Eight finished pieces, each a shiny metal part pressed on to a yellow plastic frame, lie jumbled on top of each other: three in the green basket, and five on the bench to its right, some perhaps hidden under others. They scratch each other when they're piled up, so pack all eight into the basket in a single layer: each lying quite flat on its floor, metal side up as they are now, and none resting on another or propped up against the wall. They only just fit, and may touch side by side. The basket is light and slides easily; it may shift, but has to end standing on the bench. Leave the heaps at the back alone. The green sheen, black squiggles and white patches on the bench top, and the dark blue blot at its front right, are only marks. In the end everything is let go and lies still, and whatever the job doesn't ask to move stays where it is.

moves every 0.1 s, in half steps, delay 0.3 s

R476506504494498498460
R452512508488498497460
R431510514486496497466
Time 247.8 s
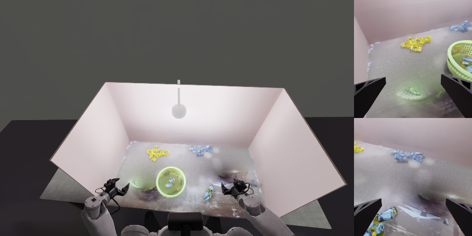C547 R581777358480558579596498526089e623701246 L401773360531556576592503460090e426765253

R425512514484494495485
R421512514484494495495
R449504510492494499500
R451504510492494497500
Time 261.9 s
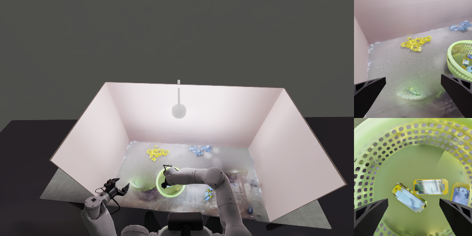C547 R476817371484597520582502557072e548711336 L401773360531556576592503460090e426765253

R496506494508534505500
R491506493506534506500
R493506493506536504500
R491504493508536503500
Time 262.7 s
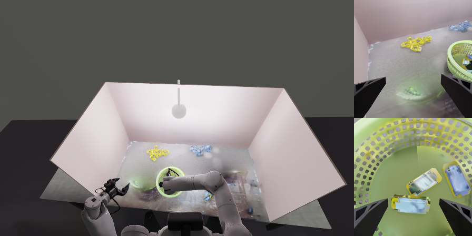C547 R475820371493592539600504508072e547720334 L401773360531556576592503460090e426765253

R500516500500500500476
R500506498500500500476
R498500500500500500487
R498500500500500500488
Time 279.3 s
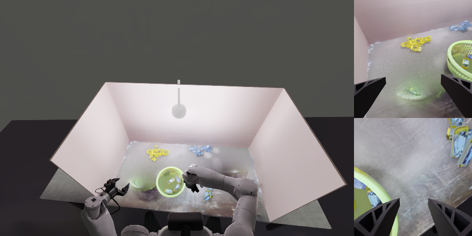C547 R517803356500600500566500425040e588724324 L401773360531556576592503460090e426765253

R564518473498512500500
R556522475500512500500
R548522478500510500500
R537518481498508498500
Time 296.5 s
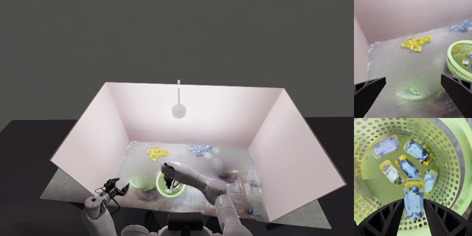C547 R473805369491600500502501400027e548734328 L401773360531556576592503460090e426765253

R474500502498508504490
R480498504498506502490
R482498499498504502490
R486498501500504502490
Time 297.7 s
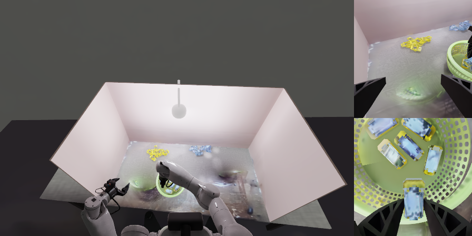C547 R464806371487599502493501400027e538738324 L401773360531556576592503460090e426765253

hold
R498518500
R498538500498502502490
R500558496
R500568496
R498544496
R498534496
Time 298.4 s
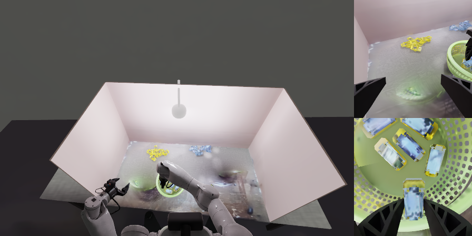C547 R463811371486599502492501400027e536740322 L401773360531556576592503460090e426765253

R498538500
R500538496
R500526496
R500514496
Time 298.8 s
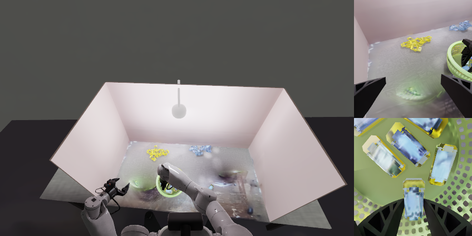C547 R463820371486599502492501400027e533742319 L401773360531556576592503460090e426765253

R504510494
R502504496500498500514
R500500498500498500507
hold
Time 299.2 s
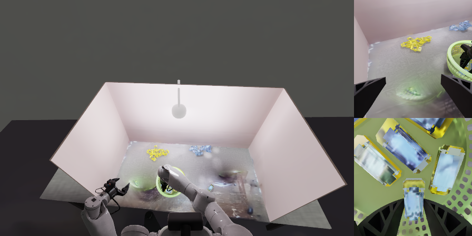C547 R464825371486599501492500400027e531743318 L401773360531556576592503460090e426765253

hold
hold
hold
hold
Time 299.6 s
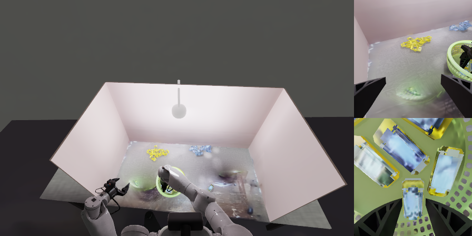C547 R464826370486599501492500400033e532743318 L401773360531556576592503460090e426765253

R500474502
R500448502
R510416505502488496500
R522398502501476490500
R545422506505476488508
R560456501505480490508
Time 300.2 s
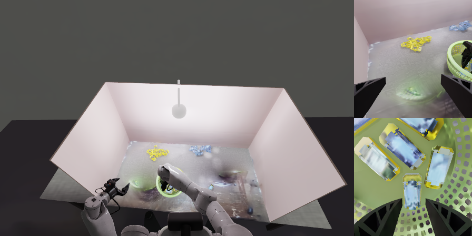C547 R464821370486599500492499400033e534743319 L401773360531556576592503460090e426765253

R572472496501482490505
R544480500502490494500
R546492502504490496500e545476516
R562500493502484494500e559474515
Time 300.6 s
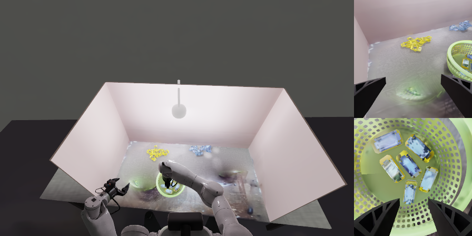C547 R474805369494600498510499401040e545736327 L401773360531556576592503460090e426765253

R580500502503482490500
R552500498502488494500
R550500496502490494500
R564500493504484494500
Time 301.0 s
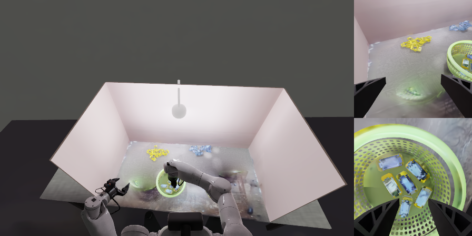C547 R485803368498600499520500402041e556732330 L401773360531556576592503460090e426765253

R576500496503482492500e562472503
R552500498502490494500e541472505
R552498500504490494500
R564500493504484494500
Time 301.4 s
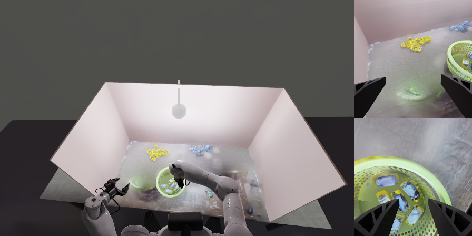C547 R497803367503600500530500405041e565730329 L401773360531556576592503460090e426765253

R576500496503482492500
R552500496502488494500
R550500496504490496500
R562500495504484494500e547472490
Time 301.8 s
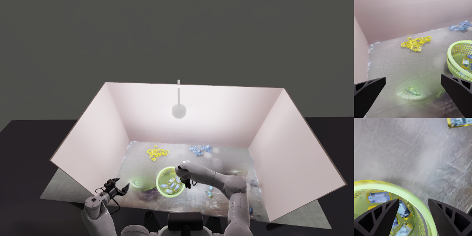C547 R509803366507600503540500408041e575725329 L401773360531556576592503460090e426765253

R576500496503484492500e555464488
R552498498504490494500
R552506494504488496500
R562510495506484496500
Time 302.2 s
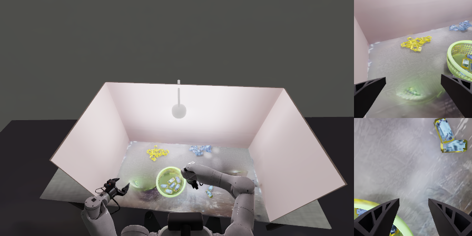C547 R519803365510599505548500412041e583723327 L401773360531556576592503460090e426765253

R576514494506484494500
R550508496504488496500
R546518494502490496500e525484488
R550526496504486494500e525484486
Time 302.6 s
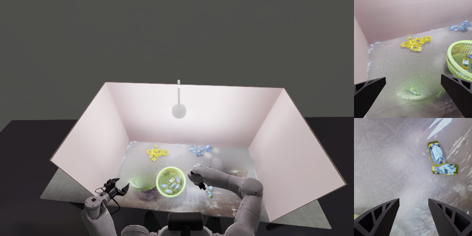C547 R533804364514598511558500419041e592719323 L401773360531556576592503460090e426765253

R558530493503486492500
R544526494504488496500
R524514496
R518514495502496498500
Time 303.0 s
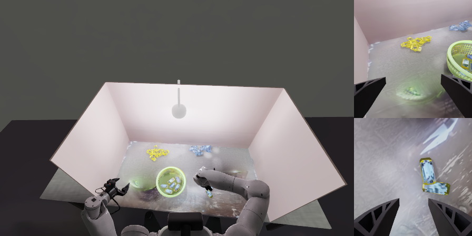C547 R544808363517598515566500425041e598716319 L401773360531556576592503460090e426765253

R518516499502494498500
R520518494500494498500
R516514499502496498500
R514512499502496498500e504492500
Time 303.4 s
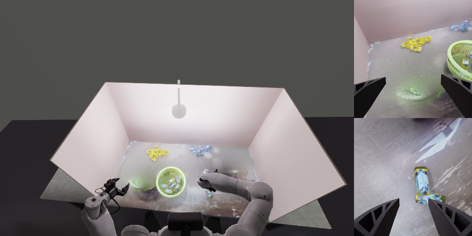C547 R549812363518597517570500429041e601716317 L401773360531556576592503460090e426765253

R512510497e502490500
R510508499
R508508499502498500500
R508508499502496500500
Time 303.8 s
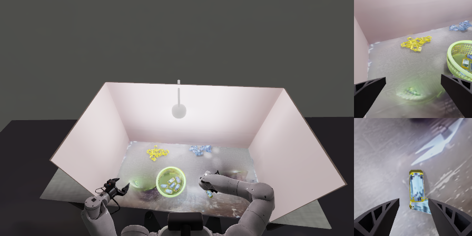C547 R552815362518596519572500431041e603716316 L401773360531556576592503460090e426765253

R510508497
R504504500
hold
hold
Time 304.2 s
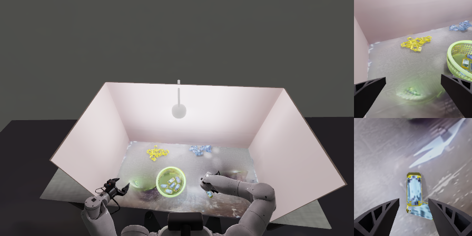C547 R554816362518596520573500432041e603716315 L401773360531556576592503460090e426765253

hold
R507512509491500509500
R513522517479500518500
R520528520479504518500
R513534517481504518500
R504532506491502509500
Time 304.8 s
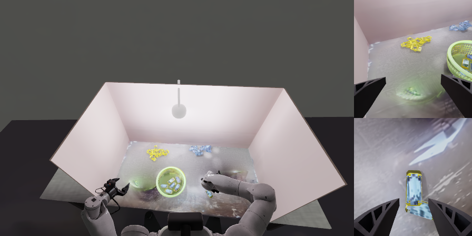C547 R554818362515597517575500434041e604716315 L401773360531556576592503460090e426765253

R502524504
R496514498500500500473e498520494
R500506500500500500473e501516492
R500500502500500502485
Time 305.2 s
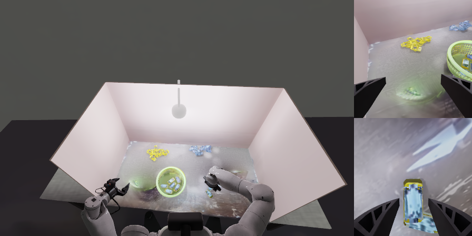C547 R557824364504600504574500433041e603719315 L401773360531556576592503460090e426765253

R502500502500500500488
R502500502500502500488
R500500502500502500488
R500474500
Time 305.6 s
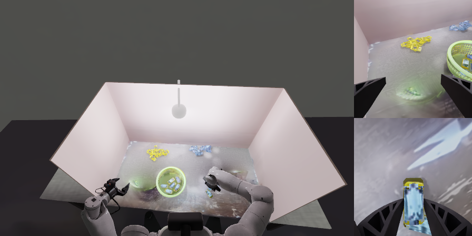C547 R556826364504600504574500433027e603721314 L401773360531556576592503460090e426765253

R500448500500498500490
R487416507504486500490
R477398508506476498490
R455420512506478498490
